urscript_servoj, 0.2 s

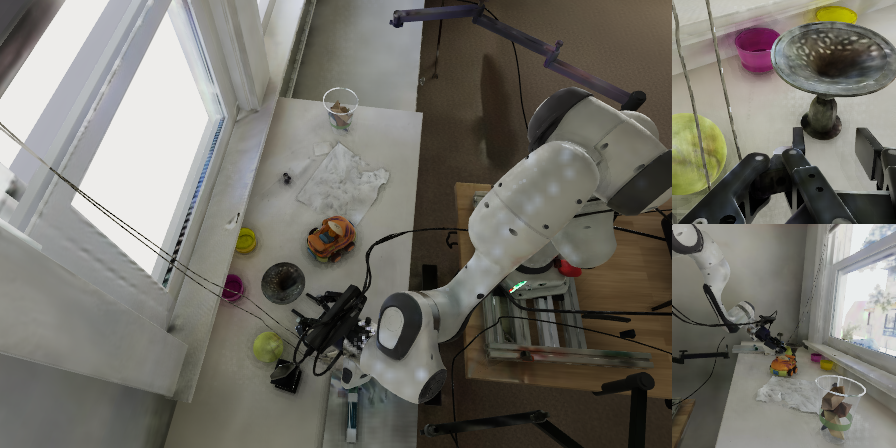R joints 22 6 17 -129 -80 120 -50, 557 216 51, 71 -50 -50, -58 -82 0, 43. Camera 464 476 974, 3 -45 -89, -100 -6 -1
servoj([0.3846, 0.1134, 0.2955, -2.2536, -1.4001, 2.1021, -0.8725])
rq_move(131)

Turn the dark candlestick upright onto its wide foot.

servoj([0.3751, 0.1208, 0.2907, -2.2519, -1.4151, 2.1113, -0.8690])
rq_move(129)
